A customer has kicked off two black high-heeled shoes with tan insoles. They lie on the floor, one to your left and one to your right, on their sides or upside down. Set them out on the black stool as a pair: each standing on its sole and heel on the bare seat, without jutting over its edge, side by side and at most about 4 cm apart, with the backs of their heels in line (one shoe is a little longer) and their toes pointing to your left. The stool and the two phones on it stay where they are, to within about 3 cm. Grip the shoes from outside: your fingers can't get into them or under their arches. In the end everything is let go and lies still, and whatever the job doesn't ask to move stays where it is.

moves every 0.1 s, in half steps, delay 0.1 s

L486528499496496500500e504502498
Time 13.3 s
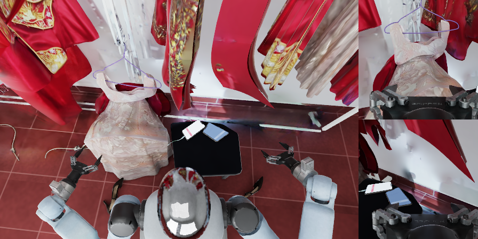C566 R616757328465558574589497545104e611729186 L387752324539525589591502459104e423774199

L453606491484488496500e518504496
L428702471469482491500e533508493
L437772444457482486500e543508492
L473792421453486485500e545508490
L508758414459494486500e541504492
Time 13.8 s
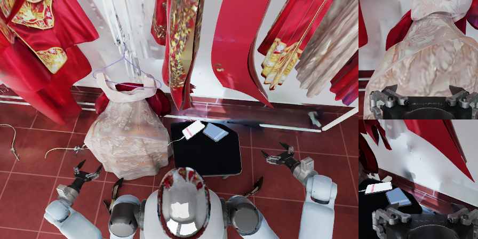C566 R616757328465558574589497545104e611729186 L374796316530545584595491471104e429776198

L520668436473498489500e525502494
L513568471489498493500e510500497
L503514492
hold
hold
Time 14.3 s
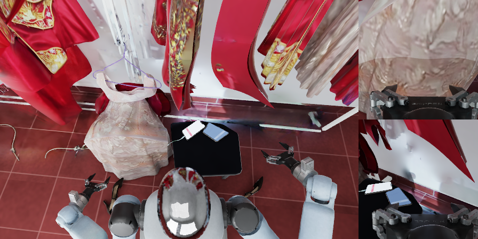C566 R616757328465558574589497545104e611729186 L377825306531556576595481475104e434776198

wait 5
L496512500498500502500e498500502
L482546494491498507500e497506508
L467588485483494512500e496512518
L458622480478494516500e497518528
L455650470474496518500e495522536
L459668462470498519500e494522540
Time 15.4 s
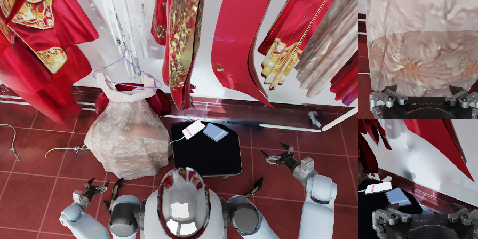C566 R616757328465558574589497545104e611729186 L369846301521570568598489481104e433778201

L468674455466502523500e494522544
L481672450466508523500e496524546
L493660451468514521500e495522548
L502644454470518519500e493520548
L512624463474522518500e496518544
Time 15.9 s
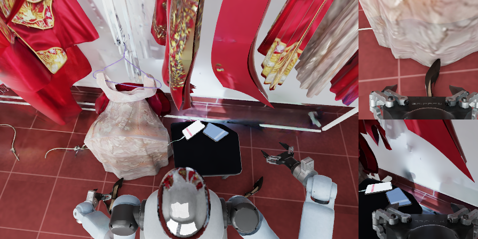C566 R616757328465558574589497545104e611729186 L362889288506590542597505474104e432784212

L517604469479524514500e496514540
L520582478483522510500e497512534
L515556487489516507500e498508526
L510532497494510503500e498504516
L502512500e497502506
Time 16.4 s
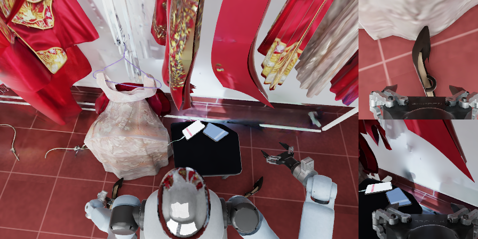C566 R616757328465558574589497545104e611729186 L366911281502596526589510456104e431787220

L498500504
L498498504
L498498504
L498498504
L498498504
L498498504
L498498504
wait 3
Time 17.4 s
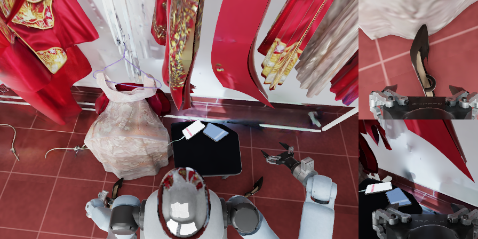C566 R616757328465558574589497545104e611729186 L366912281502597526589510455104e431787221

hold
L501512508500498502500
L503524514
L510530517502498500500
L509532515502496500500
L507540513
L505546513e466500539
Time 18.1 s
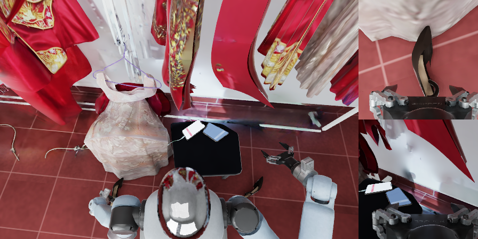C566 R616757328465558574589497545104e611729186 L366918285499596527589513457104e430788226

L503546508e462498541
L506546503
L508536501
L508526501
L506516497498500498460
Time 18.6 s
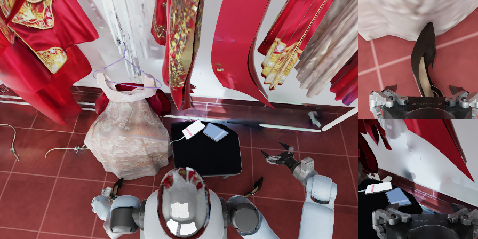C566 R616757328465558574589497545104e611729186 L365927289499596527589513457104e423788236

L506506497498500498460
L502502496500500500460
L502502496500500500460
L502502498500500500460
L502502498500500500460
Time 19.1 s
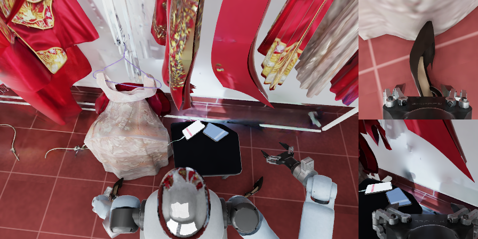C566 R616757328465558574589497545104e611729186 L366928289500596527590512457072e422788237

L502502496500500500460
L504482496
L507462495
L504440498
L498424502
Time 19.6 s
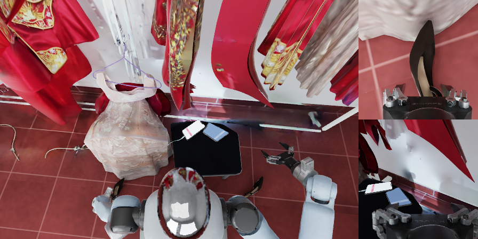C566 R616757328465558574589497545104e611729186 L368924287501597525590511457072e426789232

L493450505
L491480507
L495494506
L498496502
hold
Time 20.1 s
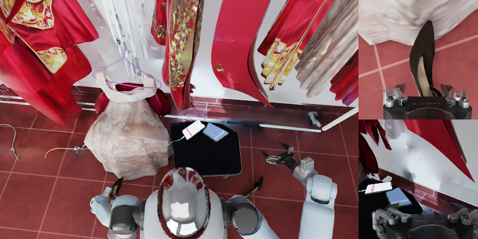C566 R616757328465558574589497545104e611729186 L368917287500596526589512457072e430788224

hold
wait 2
L492494499e498498496
L470480495505498507490e498494482
L434454492512498517490e498488460
L407426485516498526490e496478439
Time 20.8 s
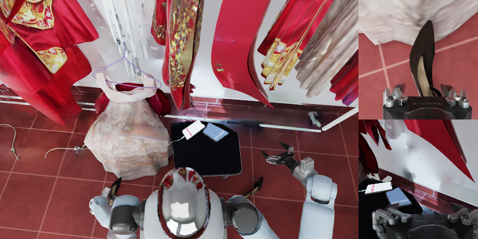C566 R616757328465558574589497545104e611729186 L364913287496596529590516459072e430787221

L389394485521498532490e495470425
L378360490527500537490e494460413
L378328494528502539490e493448403
L387294503532504543490e494434399
L408264515536508544490e496422395
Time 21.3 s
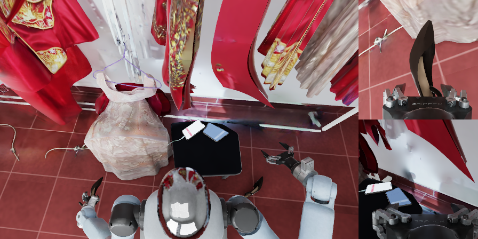C566 R616757328465558574589497545104e611729186 L337879284468581550580551469072e430777201

L441244528536514542490e496410399
L472230542538518540490e493400405
L511226555539520536490e494392413
L546236561537522530490e495388423
L578248570536526524490e494386435
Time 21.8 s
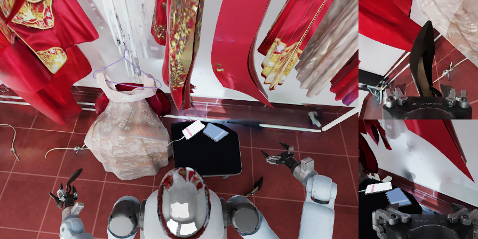C566 R616757328465558574589497545104e611729186 L329812292454544577555582486072e429753177

L598270568534526517490e493386447
L612298563533526513490e494392457
L615330555527524507490e495402469
L608360547522520502490e494414477
L593388537518518500490e495428485
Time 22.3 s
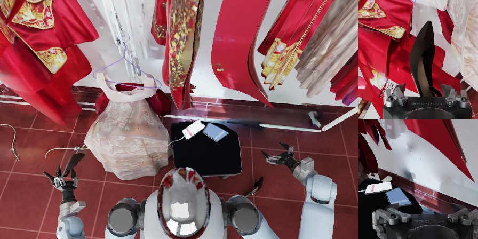C566 R616757328465558574589497545104e611729186 L353759305467514593544590502072e428727165

L572422527514514499490e495448491
L543454516508508499490e496470496
L519482508e498488498
L506492503
L502496502
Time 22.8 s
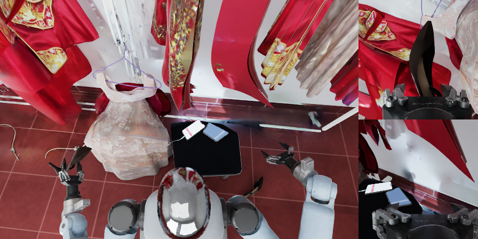C566 R616757328465558574589497545104e611729186 L365746310474507596546589506072e427717163

L502496502
L502496502
L502496502
L502496502
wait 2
L502498504500500502490e498502502
L507496513499504506490e490504503
L515492528501510510490e475506508
L524486541503514514490e460508514
L531482551502516520490e450510519
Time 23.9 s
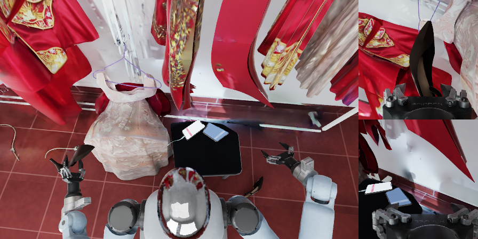C566 R616757328465558574589497545104e611729186 L369744314479505598540591504072e423718165

L542478560502520524490e439512526
L554474569503526528490e428512533
L565468577505530535490e420512542
L579462582508532537490e413512552
L592456583512536541490e408510563
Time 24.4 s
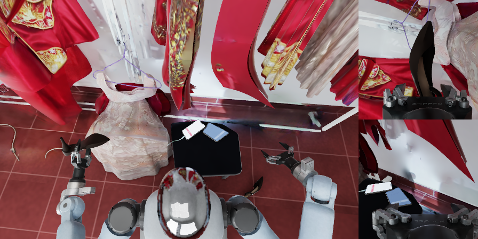C566 R616757328465558574589497545104e611729186 L385737332503499600515599500072e405720174

L607454579516538546490e406506575
L619452574519540548490e407502586
L634454565521544550490e408498598
L645454554525546553490e413492608
L657456541529550553490e418484619
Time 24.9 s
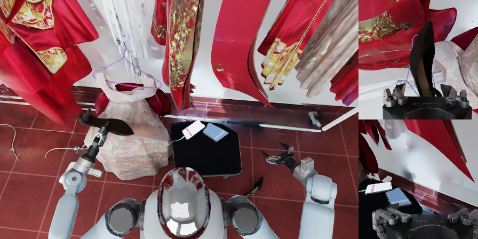C566 R616757328465558574589497545104e611729186 L419726349543494590473594519072e381720195

L664464528533552553490e425478629
L666474512537554556490e437470637
L663484494539554556490e450460640
L659496479541556556490e464450643
L650508468543558556490e478444647
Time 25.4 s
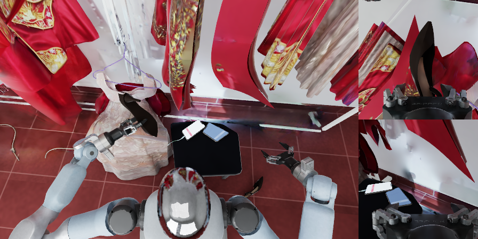C566 R616757328465558574589497545104e611729186 L464723349583504555453559566072e365712230

L636522461543558556490e492438646
L621536453543560554490e508432643
L603546450543560554490e523422637
L585552456545558555490e538420628
L566558460545558553490e551420619
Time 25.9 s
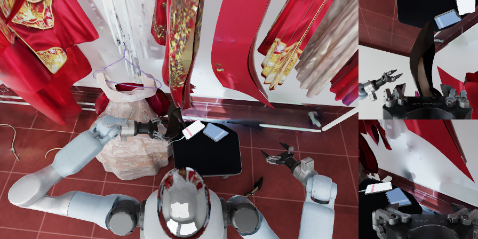C566 R616757328465558574589497545104e611729186 L495735336591540511485507599072e366694267

L551556469543556550490e562418608
L536558477541554550490e571420599
L525554488542552548490e580422588
L516546502542550546490e585426575
L511540511540548544490e588430565
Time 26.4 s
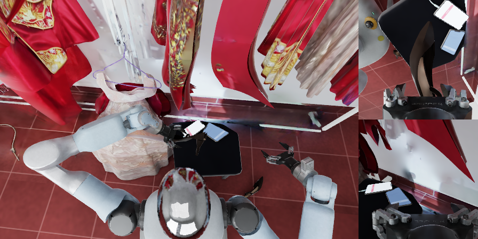C566 R616757328465558574589497545104e611729186 L503752329561579494541475588072e383674294

L508532519538544542490e591436553
L506524525536540540490e590442543
L507516529533536535490e585448532
L509510531531534531490e580454526
L509504531528530527490e573462517
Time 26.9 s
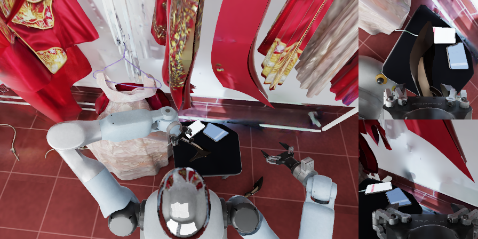C566 R616757328465558574589497545104e611729186 L502760335527596505580475555072e406659306

L509500529524524522490e565468512
L509498527520520520490e555474509
L510496523517516516490e546480506
L508494519513512509490e530486503
L505494515508508505490e516492500
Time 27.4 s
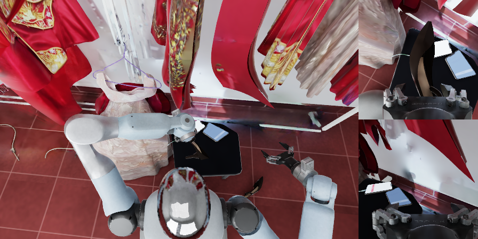C566 R616757328465558574589497545104e611729186 L504761341510598520593484534072e421652310

L503496508e506496501
L503498506
L503496506
L503496506
L502498504
hold
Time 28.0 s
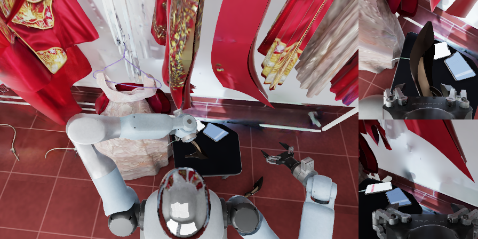C566 R616757328465558574589497545104e611729186 L504760342509597522594484531072e423651310

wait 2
R489500505500498502500e506500505
R460504516499490510500e518502520
R419506528498478520500e538506540
R386506535497468530500e553504559
R360502535495460536500e565500579
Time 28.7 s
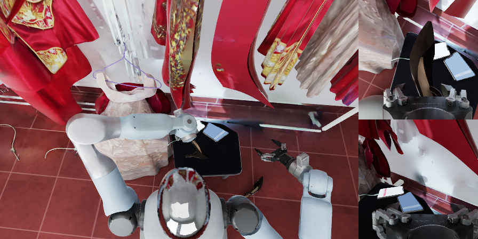C566 R604758333451554568584507555104e617729193 L505760342509597522594484531072e423651309

R347500525488456537500e571494595
R342496511484452539500e572484609
R348494497478452536500e567472619
R365494485473454532500e560458624
R384494475471458527500e550444625
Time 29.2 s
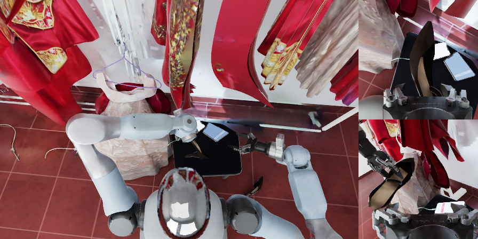C566 R562757337413537532546541579104e634724219 L505760342509597522594484531072e423651309

R410498473468464521500e537434618
R434502474466470515500e525426613
R458504480467478507500e514420602
R477508486470484503500e504420587
R489508491474490500500e497426572
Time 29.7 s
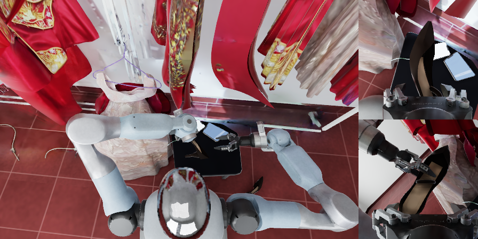C566 R541757331403525497515568572104e642707247 L505760342509597522594484531072e423651309

R500508500478494498500e493434556
R508502503484498496500e492446539
R506506505492500497500e494470520
R504502500e497488508
R502500500
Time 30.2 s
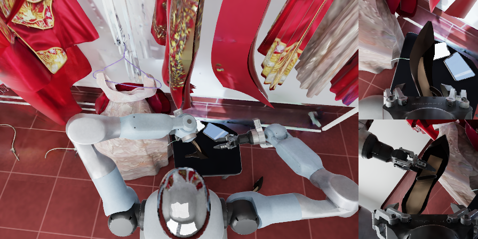C566 R541758330404525489513578562104e641694259 L505760342509597522594484531072e423651309

hold
hold
hold
R496498502e500496502
R484494500498504500500e498486502
R470490499496506498500e496472502
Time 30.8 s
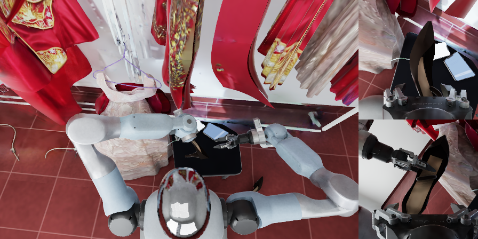C566 R540758330404525490514578561104e640692259 L504760342509597522594484531072e423651309

R461486492494508495500e494462499
R457484490492512495500e491452493
R461486486490516495500e489446485
R469492485489522491500e486444475
R479498486485526491500e486444462
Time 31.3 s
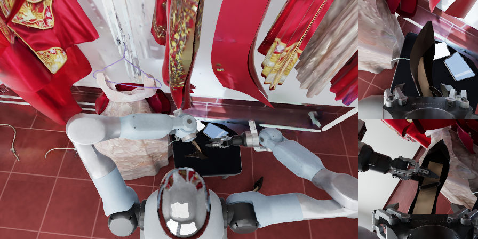C566 R532755330404529502525581553104e638682258 L504760342509597522594484531072e423651309

R488498483485526492500e486450458
R496502483485524492500e486458454
R500504484487522493500e488468457
R503504486488518495500e490478463
R501502490492512497500e494486475
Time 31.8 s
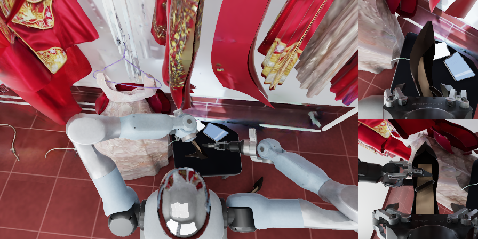C566 R531755327409537519542585533104e635671248 L504760342509597522594484531072e423651309

R499500494e497494490
R498500496
hold
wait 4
R477512506
R455522512502500502500
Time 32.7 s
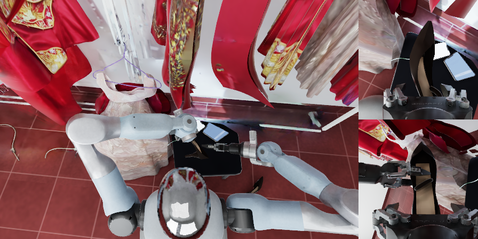C566 R531756326411539522544585530104e635671246 L504760342509597522594484531072e423651309

R463510505
R470510503
R467514509e516556520
R468510503e514558517
R474510503502498502500
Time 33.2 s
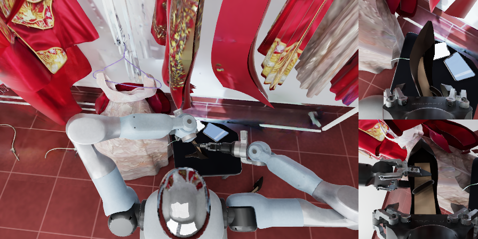C566 R522760328410538522543585530104e640686250 L504760342509597522594484531072e423651309

R478508504
R482504504
R487504505
R490504503
R492502503
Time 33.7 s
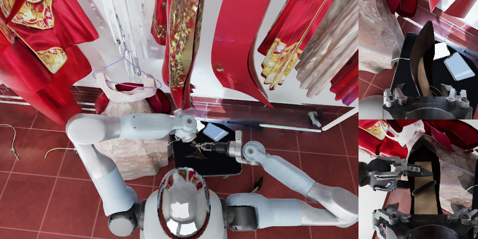C566 R517762329410537522542585531104e642701250 L504760342509597522594484531072e423651309

R492502503
R491502505
R491500505
R493500505
R498500504502500500460
